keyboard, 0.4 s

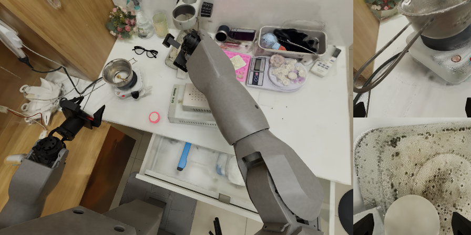R -39 566 466, -23 85 48, 55 -29 78, 71. L -407 520 250, 26 36 90, 88 30 -37, 90. Camera 613, -12 94 32, 99 13 0

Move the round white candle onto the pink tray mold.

R> x6 L> x1
